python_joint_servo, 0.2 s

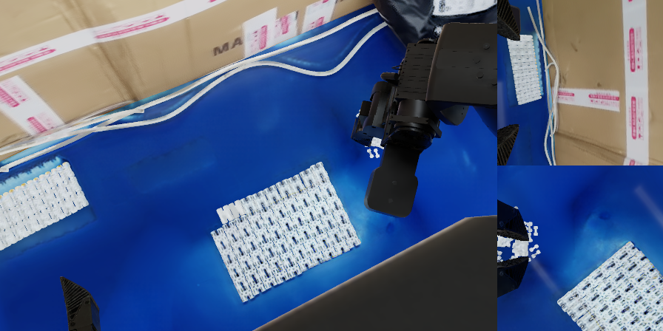R joints -31 -55 80 -105 44 9 59, 266 -232 17, -1 0 -100, 64 76 0, 22. L joints 59 7 5 -144 5 26 -5, 271 230 196, 81 -10 -57, -12 -99 0, 95. Camera 154 16 963, 16 -8 -98, -42 -91 0
right.servo_j([-0.534, -0.967, 1.388, -1.836, 0.765, 0.152, 1.032])
right.gripper.move(0.022)
left.servo_j([1.028, 0.125, 0.093, -2.520, 0.088, 0.446, -0.079])
left.gripper.move(0.095)

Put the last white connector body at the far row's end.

right.servo_j([-0.532, -0.970, 1.387, -1.838, 0.770, 0.156, 1.026])
right.gripper.move(0.014)
